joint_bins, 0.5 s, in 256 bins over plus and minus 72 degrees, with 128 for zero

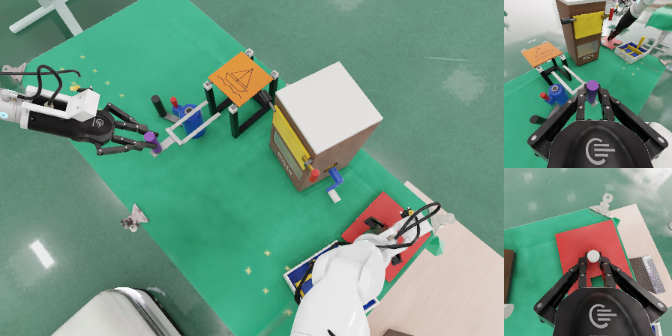R joints 78 -81 -53 38 -163 -50 138, 651 -248 40, 56 -14 -82, -26 -97 0, 24. L joints -34 10 67 -71 -17 52 52, 365 283 202, 60 -61 -51, -71 -70 0, 24. Camera 307 -105 895, 24 25 -94, 72 -69 0

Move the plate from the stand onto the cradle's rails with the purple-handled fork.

131 129 112 125 138 133 135 129 128 128 128 128 128 128 128 0
